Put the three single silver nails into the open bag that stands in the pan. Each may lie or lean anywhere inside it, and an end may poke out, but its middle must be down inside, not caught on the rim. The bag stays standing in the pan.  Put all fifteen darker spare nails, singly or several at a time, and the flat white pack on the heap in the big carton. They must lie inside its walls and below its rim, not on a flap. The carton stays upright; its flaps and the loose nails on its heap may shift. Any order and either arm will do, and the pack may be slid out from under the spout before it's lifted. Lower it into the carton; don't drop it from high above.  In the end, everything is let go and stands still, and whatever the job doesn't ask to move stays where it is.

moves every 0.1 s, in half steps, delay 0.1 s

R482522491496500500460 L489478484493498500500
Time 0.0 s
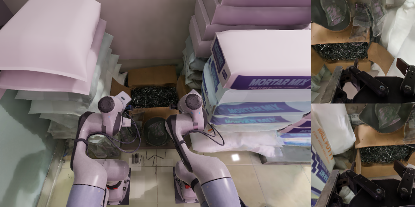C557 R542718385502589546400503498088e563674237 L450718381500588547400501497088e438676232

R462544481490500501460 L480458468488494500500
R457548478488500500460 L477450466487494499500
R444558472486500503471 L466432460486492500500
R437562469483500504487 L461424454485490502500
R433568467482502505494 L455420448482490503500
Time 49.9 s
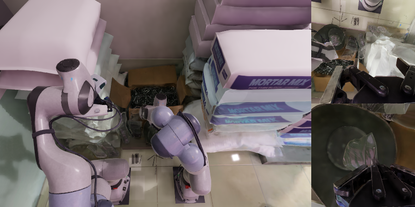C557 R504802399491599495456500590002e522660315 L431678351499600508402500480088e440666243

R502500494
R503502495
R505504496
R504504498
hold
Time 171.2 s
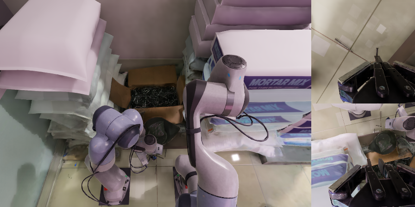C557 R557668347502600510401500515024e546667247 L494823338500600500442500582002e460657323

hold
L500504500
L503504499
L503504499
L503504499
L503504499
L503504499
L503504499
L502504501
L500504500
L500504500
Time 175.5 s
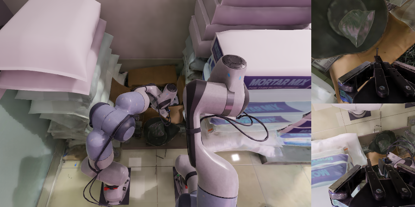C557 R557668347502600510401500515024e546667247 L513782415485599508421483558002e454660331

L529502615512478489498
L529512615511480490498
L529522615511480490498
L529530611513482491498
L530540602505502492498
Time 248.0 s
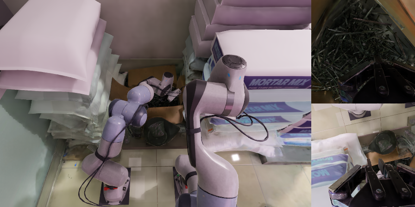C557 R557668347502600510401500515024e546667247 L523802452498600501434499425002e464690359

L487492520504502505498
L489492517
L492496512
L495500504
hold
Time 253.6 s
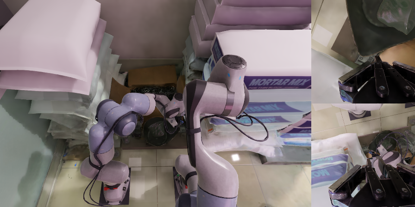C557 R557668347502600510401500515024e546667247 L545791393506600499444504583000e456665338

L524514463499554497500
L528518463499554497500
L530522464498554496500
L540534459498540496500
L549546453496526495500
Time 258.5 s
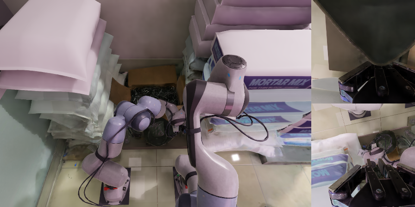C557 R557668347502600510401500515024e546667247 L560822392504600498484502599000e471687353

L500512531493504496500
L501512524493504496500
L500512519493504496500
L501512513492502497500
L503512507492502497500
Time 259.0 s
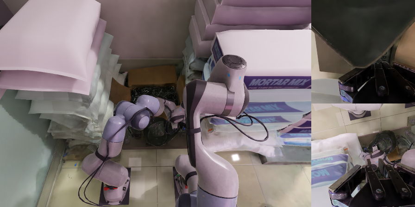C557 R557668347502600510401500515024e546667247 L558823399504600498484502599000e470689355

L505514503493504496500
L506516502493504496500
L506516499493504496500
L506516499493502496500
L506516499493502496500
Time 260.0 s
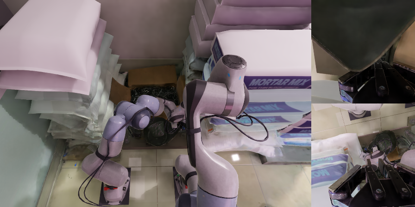C557 R557668347502600510401500515024e546667247 L558824399504600498484503599000e470691356

L507514500495504497500
L507512500495504497500
L507510500496504495500
L507510500496504495500
L507508500495502497500
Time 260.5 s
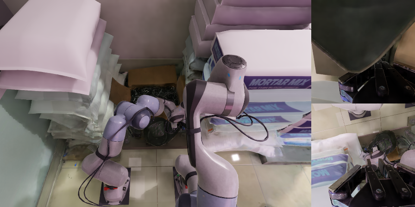C557 R557668347502600510401500515024e546667247 L558825400504600497485503599000e470692357

L506506499
L506504499
L502504497
L500504496
L499504497
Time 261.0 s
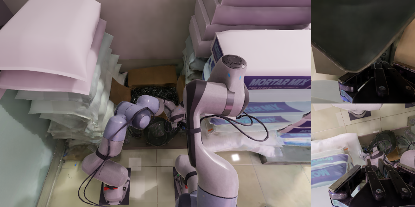C557 R557668347502600510401500515024e546667247 L559826400505600496486505599000e470693357

L499504497
L499504497
L499504497
L496504491
L492508486
L491510480
L487514475
L484518469
L482518465
L480518457
L477520450
L475520446
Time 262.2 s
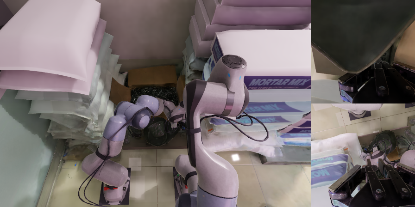C557 R557668347502600510401500515024e546667247 L559826400507600496485505599000e470692357

L472518444
L470522443
L467526444
L466524445498498506500
L464526444498498506500
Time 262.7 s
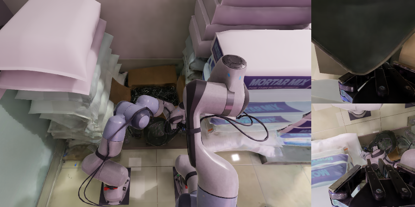C557 R557668347502600510401500515024e546667247 L559826397508600496487505599000e470691357

L465524442498498506500
L467526444497498508500
L469524445497498508500
L470526443499498509500
L470526443499498509500
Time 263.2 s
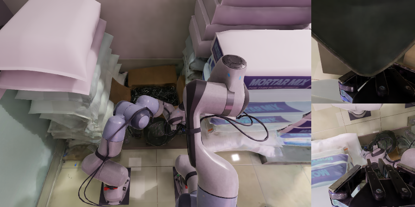C557 R557668347502600510401500515024e546667247 L559826395509599496487505599000e470690356

L471526441499498509500
L474526441499498509500
L474526441499498509500
L475526442499500509500
L475524442499500509500
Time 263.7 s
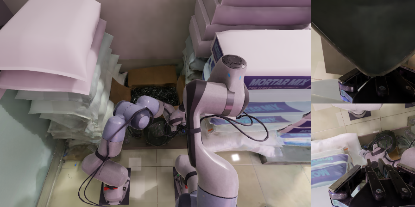C557 R557668347502600510401500515024e546667247 L560826393509599496486505599000e470689356

L475526442499500509500
L475522442499498509500
L475524442499498509500
L474524443499498509500
L474522443500500507500
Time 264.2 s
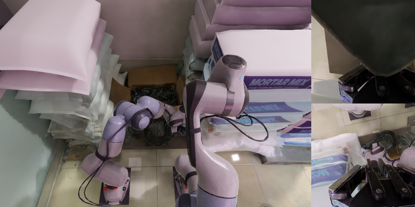C557 R557668347502600510401500515024e546667247 L560826390509599496486506599000e470689355

L474520443500500507500
L474520443500500507500
L476524444500498507500
L475524446500498507500
L475526446500498507500
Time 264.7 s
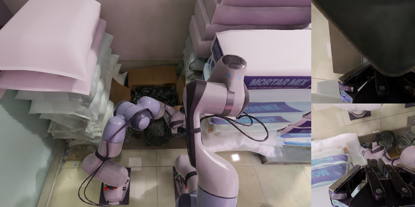C557 R557668347502600510401500515024e546667247 L561826387509599495486506599000e471688354

L475526446500500507500
L476526444499500509500
L476526444499500509500
L474522443499498509500
L475524442499498509500
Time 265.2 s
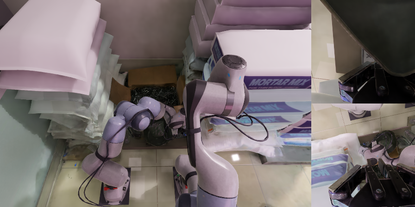C557 R557668347502600510401500515024e546667247 L561826385509599495486506599000e471688354

L473522442500498507500
L473520442500500507500
L472520444502500508500
L471520446502500508500
L471522446502498508500
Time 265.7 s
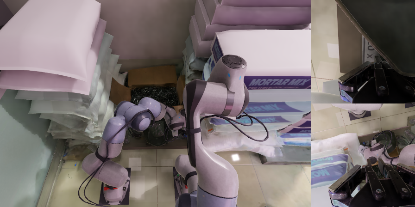C557 R557668347502600510401500515024e546667247 L562826382509599495486506599000e472687353

L469520447500498507500
L468522449500498507500
L468526449500498507500
L468524449502498508500
L469524447501500510500
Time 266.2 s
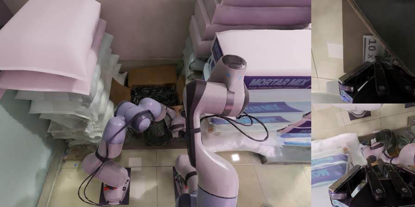C557 R557668347502600510401500515024e546667247 L562826380510599495486506599000e472686352

L468524446501500510500
L468522446501500510500
L467524448501498510500
L467526448502498508500
L467528448502498508500
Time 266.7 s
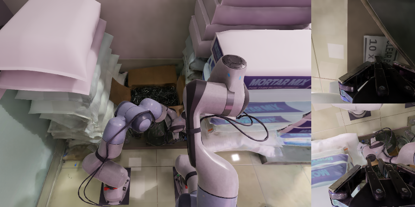C557 R557668347502600510401500515024e546667247 L562826377509599495486506599000e473686351

L466526450502500508500
L466528450500500507500
L466526450500500507500
L464528449501498510500
L465528447501498510500
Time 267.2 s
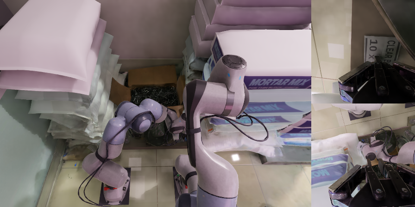C557 R557668347502600510401500515024e546667247 L563826375510599495486506599000e473685351

L463528446501498510500
L461526446501500510500
L460528448501500510500
L458528450502498508500
L457528449502498508500
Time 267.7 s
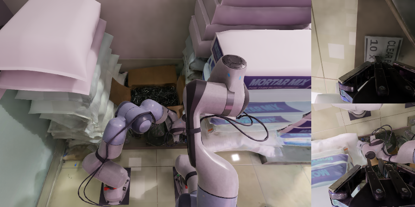C557 R557668347502600510401500515024e546667247 L563826372509599495486506599000e474684350

L457526449501498510500
L455526448501500510500
L455526448501500510500
L455526448501498510500
L454522449501498510500
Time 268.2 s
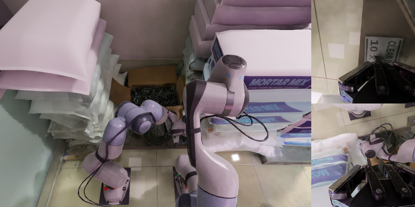C557 R557668347502600510401500515024e546667247 L563826370510599495486506599000e474684349

L454522449501498510500
L454522449501500510500
L455522452501500510500
L455522455501498510500
L456522460502498508500
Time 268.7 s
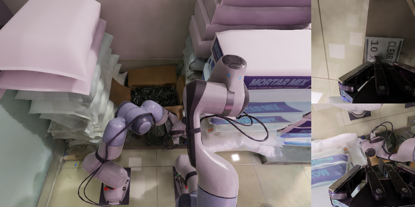C557 R557668347502600510401500515024e546667247 L562826367509599495486506599000e474683348

L457524463502498508500
L458522466502498508500
L500500500500500500500
hold
L500498500
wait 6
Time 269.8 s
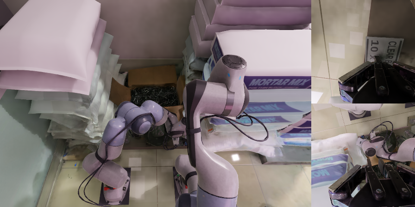C557 R557668347502600510401500515024e546667247 L562826366510599495486507599000e474683348

hold
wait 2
L497496501501500506500
L497492501502500511500
L496484502504500509500
L502478504504500505500
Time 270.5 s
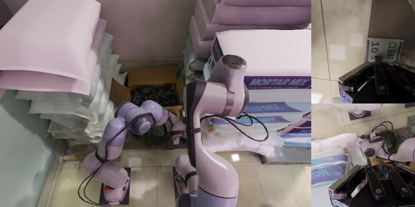C557 R557668347502600510401500515024e546667247 L562826366507600494486507599000e474683348

L501482510507504507540
L495486518511510512540
L493492522513512513540
L496498521512510510540
L498500518511508505540
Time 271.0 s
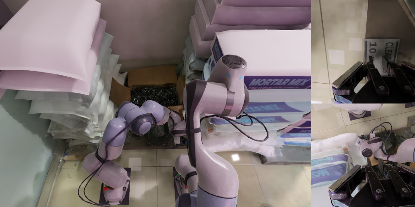C557 R557668347502600510401500515024e546667247 L561825367501600496490504599034e475683348

L500506514508504503540
L500508512506502502534
L501512513506502502521
L504514512504502500508
L505510510
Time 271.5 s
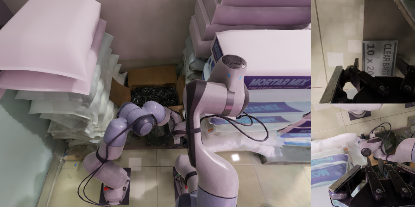C557 R557668347502600510401500515024e546667247 L560826368499600498492502600088e476683347

L506504509
L507500512506502499500
L507496512507502500500
L507494512508502498500
L505494510506502499500
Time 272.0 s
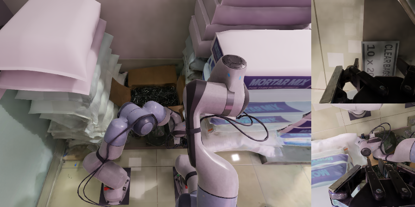C557 R557668347502600510401500515024e546667247 L560828368499600497492503600088e477685348

L505494508
L502494504
L501494503
L497494501
L496494502
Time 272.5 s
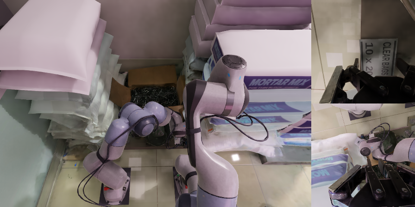C557 R557668347502600510401500515024e546667247 L561828369499600499493501600088e478685347

L494494501
L496494500
L497494498
L495496497
L494498494
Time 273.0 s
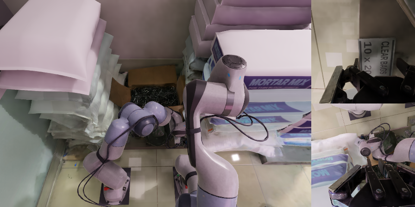C557 R557668347502600510401500515024e546667247 L562827370500600500493500600088e478684347

L494500494
L494500494
L496500495
hold
hold
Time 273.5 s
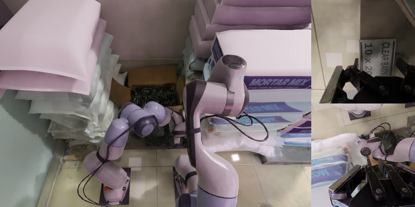C557 R557668347502600510401500515024e546667247 L561827369499600500493500600088e477684347

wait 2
L500502500500498500500
L500506500
L500508500
L500512500
L502512501
L503514502
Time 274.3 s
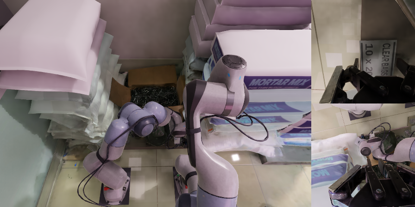C557 R557668347502600510401500515024e546667247 L560828369499600500492500600088e477684347

L503514502
L506516502
L506516502
L507514500
L507514500
L509514501
L509514501
L506512502
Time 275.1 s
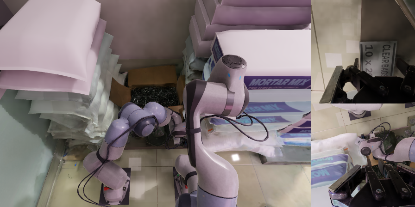C557 R557668347502600510401500515024e546667247 L560828369499600500492500600088e478684346

L506510502
L507506504
L506502506
L506500506
L504498505
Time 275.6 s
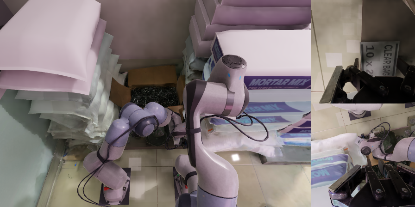C557 R557668347502600510401500515024e546667247 L560830369499600500492500600088e478685347

hold
hold
hold
hold
L498500499500498500462
L498500499500498500462
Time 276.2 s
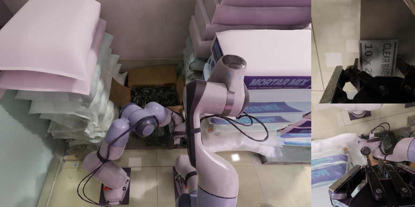C557 R557668347502600510401500515024e546667247 L561830369500600500492500600087e478685347

L498500499500498500463
L495506492499500502471
L494504494499500502470
L494504494499500502470
L494504494
L494504494
L494504494
L494504494
L496504495
L496504495
L496504495
L496504495
L496504495
L496504495
L494504494
L496504495
L496504495
L494504494
L495494492
L494484491
L478472467
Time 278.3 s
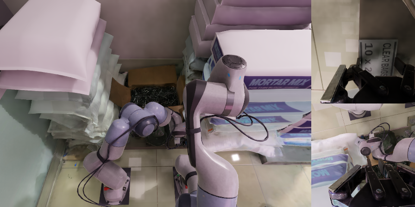C557 R557668347502600510401500515024e546667247 L561829370500600500492500600079e478685347

L464460444
L460458444
L449448435
L445440437
L440436434
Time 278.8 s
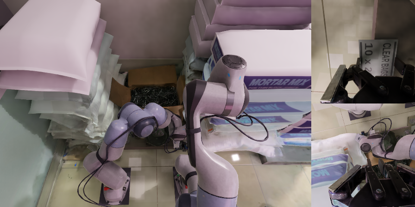C557 R557668347502600510401500515024e546667247 L558828360498600499492501600079e477681344

L433414431
L424392430
L427362458
L429342488505498496490
L430338529506500499490
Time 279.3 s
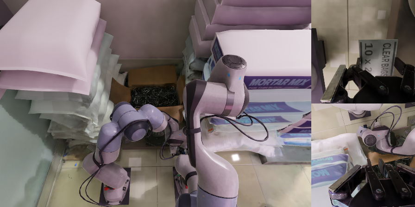C557 R557668347502600510401500515024e546667247 L551815346499600497491503600079e470669335

L438380539509502501490
L439388551509502501490
L440402564506502502490
L438400582
L439414596
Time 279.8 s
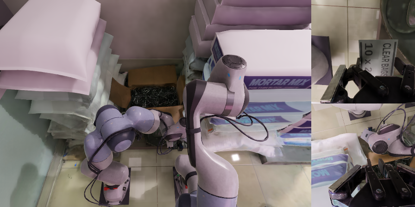C557 R557668347502600510401500515024e546667247 L543794354500600498490502600079e457656321

L442428598
L452440590
L460452586
L463458588
L464460591
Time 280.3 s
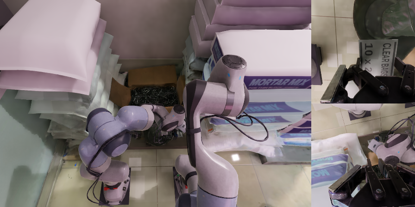C557 R557668347502600510401500515024e546667247 L534785371499600500491500600079e453653316

L464462593
L468466596
L471470593
L477474596
L479478600
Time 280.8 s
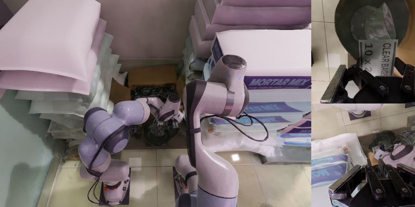C557 R557668347502600510401500515024e546667247 L527780387498600501489499599079e451654319

L481482601
L483484605497504498490
L485486606498506496490
L486486607498506496490
L488486608499506497490
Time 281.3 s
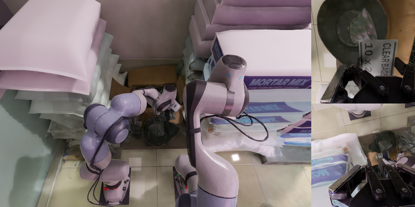C557 R557668347502600510401500515024e546667247 L522777404499600501489499599079e449657328

L490486610
L492486606
L495486608
L497488609
L500488609
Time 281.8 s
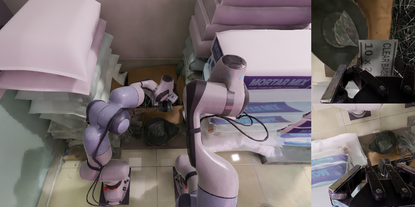C557 R557668347502600510401500515024e546667247 L519776422499600501489499599079e448663338

L503492611499506497490
L505496612498506499490
L508498610e526564564
L510512608499506497490e529570563
L510524604499506497490
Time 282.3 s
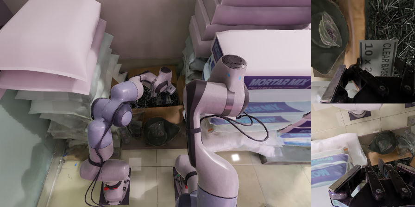C557 R557668347502600510401500515024e546667247 L517777439498600500489500599079e449672349

L510528592499506497490
L510544582499506497490
L508554574501506498490
L508542558501506498490
L508542543501506498490
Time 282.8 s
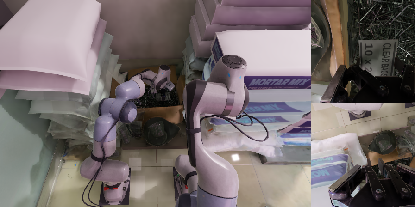C557 R557668347502600510401500515024e546667247 L517787452499600499489501599079e452684359

L508536536502506497490
L508532531504506498490
L507526530504506498490
L508520529507506497490
L509514527507506497490
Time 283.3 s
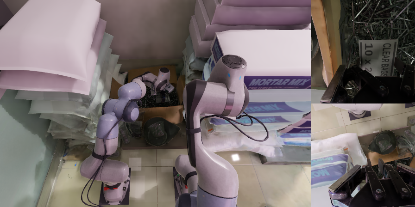C557 R557668347502600510401500515024e546667247 L517797455498600497489502599079e454691363

L507508526507506497490
L507504523505506496490
L507502526505506496490
L507500526505506496490
L507500526507506497490
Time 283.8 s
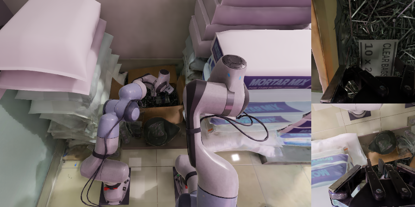C557 R557668347502600510401500515024e546667247 L517802455498600497489502599079e454694364

L506500525507506497490
L507496523507506497490
L507490523504506498490
L508486521504506498490
L507484523504506498490
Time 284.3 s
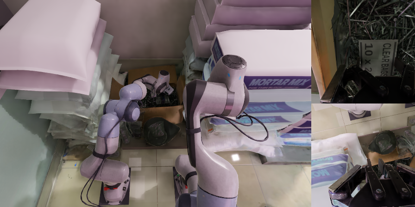C557 R557668347502600510401500515024e546667247 L517804456499600498489502599079e455695365

L506484520504506498490
L504484519504506498490
L502486515504504498490
L504492509
L502496504
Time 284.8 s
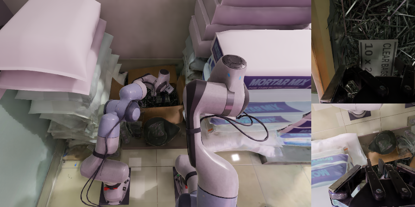C557 R557668347502600510401500515024e546667247 L517802458499600500491500600079e455695365

hold
hold
hold
hold
L501500498500500500514
L501500498500500500508
